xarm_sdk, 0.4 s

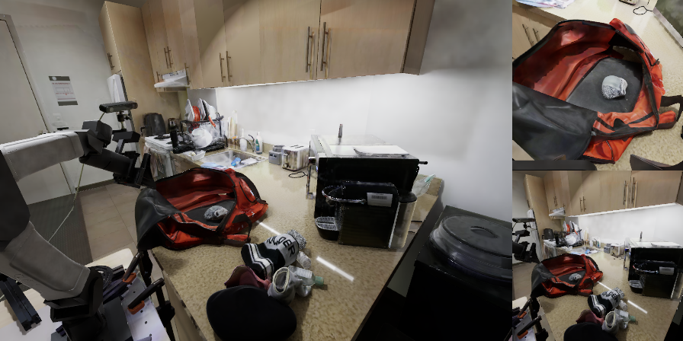R 229 215 413, 75 27 -60, 40 -91 10, 74. Camera 83 -510 689, 63 70 -35, 73 -68 -4
arm.set_servo_cartesian([228.9, 214.6, 412.9, 170.7, -52.7, 31.3])
arm.set_gripper_position(850)

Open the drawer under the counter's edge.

arm.set_servo_cartesian([182.1, 319.9, 346.3, 150.2, -53.7, 49.4])
